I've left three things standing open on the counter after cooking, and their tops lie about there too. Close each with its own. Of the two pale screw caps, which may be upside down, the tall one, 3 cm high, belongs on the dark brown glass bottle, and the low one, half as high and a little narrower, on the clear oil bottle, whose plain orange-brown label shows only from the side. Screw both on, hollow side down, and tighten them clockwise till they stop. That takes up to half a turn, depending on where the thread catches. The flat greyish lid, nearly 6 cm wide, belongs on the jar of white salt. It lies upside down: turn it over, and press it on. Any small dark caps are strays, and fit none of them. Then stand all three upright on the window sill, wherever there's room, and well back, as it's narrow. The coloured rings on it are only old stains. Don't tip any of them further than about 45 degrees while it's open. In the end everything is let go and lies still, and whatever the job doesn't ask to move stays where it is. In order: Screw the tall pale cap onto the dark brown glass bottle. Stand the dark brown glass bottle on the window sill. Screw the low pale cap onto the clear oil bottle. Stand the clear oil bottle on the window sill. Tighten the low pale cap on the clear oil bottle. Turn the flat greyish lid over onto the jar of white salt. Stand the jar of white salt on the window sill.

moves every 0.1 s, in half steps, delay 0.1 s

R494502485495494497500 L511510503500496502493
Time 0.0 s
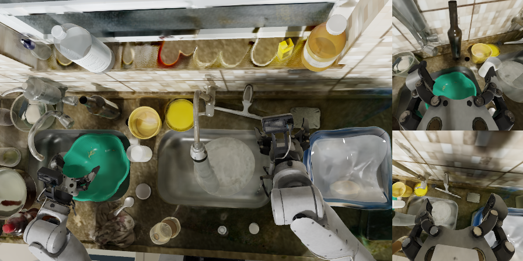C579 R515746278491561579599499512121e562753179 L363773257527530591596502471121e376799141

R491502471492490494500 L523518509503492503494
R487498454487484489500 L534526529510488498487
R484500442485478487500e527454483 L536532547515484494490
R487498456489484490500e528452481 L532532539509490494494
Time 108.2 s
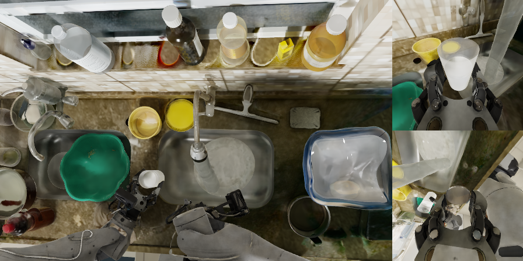C579 R465772211500600501539501408054e536686185 L417798241554513583584500446062e325736176

L537500448500524498490
L536500446502524500490
L538496445504526499490
L539498447502524500490
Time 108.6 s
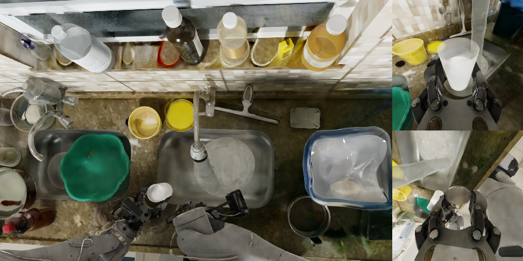C579 R465772211500600501539501408054e536686184 L424799229568513573573500432062e325736175

L539498447502524500490
L543498442500526498490e500506498
L540498445500524498490e499506496
R491506496 L539498447501524498490
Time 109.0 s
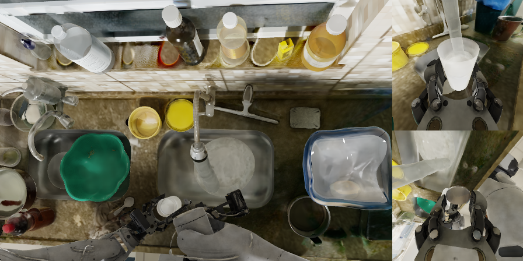C579 R465772211500600501539501408054e536686185 L433800218580514559560500420062e325737175

R482510492 L540500443502526500490
R482512492 L540502445502524500490
R463520484 L544508462501520498490
R445530478 L553516471500518498490
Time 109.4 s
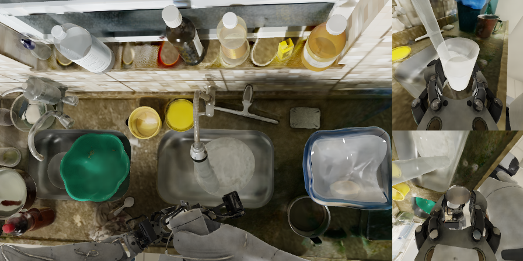C579 R462775210500600500539501408054e533686186 L440801207588513545546500411062e327738178

R452526479 L543514481500512500490
R459526483 L525510492502506500490e513522511
R461524485 L513510503e507520502
R463524484e456496507 L509508504
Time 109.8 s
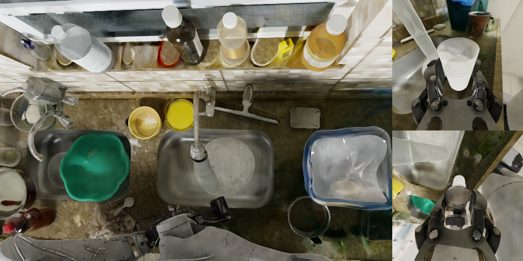C579 R453780206500600500539500408054e524686190 L447805204591514539539500408062e331742183

R470518489e462494503 L509504502
R483518496 L506502501
R489516498 L506498501
R492516500 L505498503
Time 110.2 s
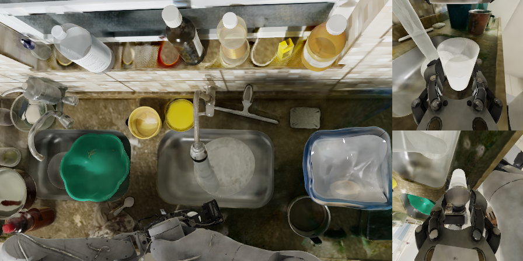C579 R448784203500600500540500408054e518686191 L448807204591514539539500408062e333744184

R492514500 L505498503
R492514500e481494498 L504500501
R494514499e481492496
R496512501 L502502501
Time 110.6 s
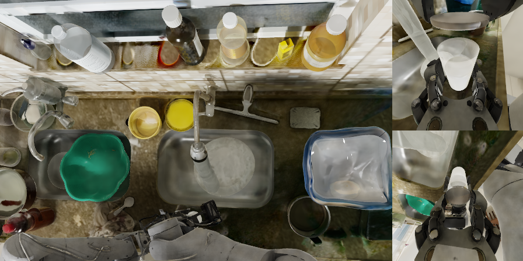C579 R446787203500600500540500408054e515686192 L449807204591513539539500408062e333744184

R496508501
R497504503
hold
hold
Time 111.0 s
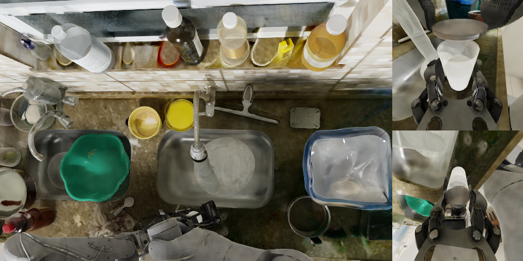C579 R446788202500600500540500408054e513686191 L449807204591512539539500408062e333745185

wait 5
R500506500
R500512498
R499516496
R501516496
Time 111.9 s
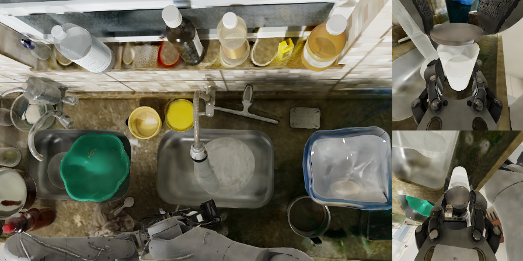C579 R445790203499600501539501408054e513687192 L449807204591512539539500408062e333745185

R501516496e484492494
R501516496e482488492
R506514499
R504510499
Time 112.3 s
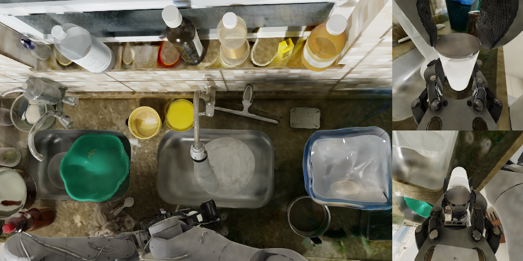C579 R445793203499600501539501408054e511686192 L449807205591512539539500408062e333745185

R501504498
Re493494496
Re493494496
hold
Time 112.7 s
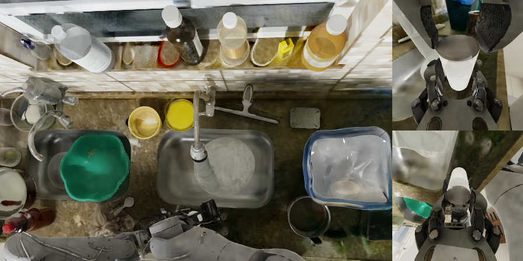C579 R445794203499600501539501408055e510686191 L449807205591512539539500408062e333745185

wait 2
R501504498
R502508500
R502506500
R501506498e491496496
R501506498e491496496
R502504500
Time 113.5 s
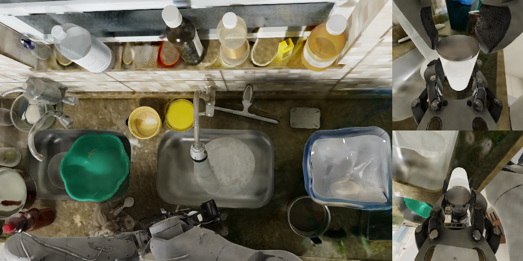C579 R445794203499600501540501408055e509685191 L449807205591512539539500408062e333745185

R502504500
R502504500
R502504500
R502504500
R502504500
R502504500
R502504500
R502504500
R502504500
R502504500500500498521
R502504500500500498521
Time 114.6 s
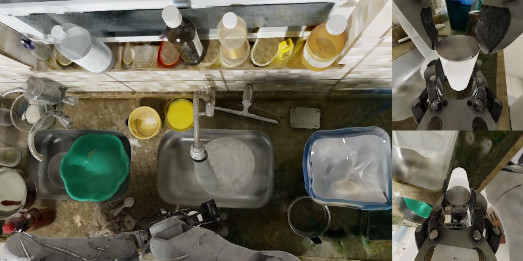C579 R445794203500600501540501408059e509685191 L449807205591512539539500408062e333745185

R500502500500500500513
hold
hold
hold
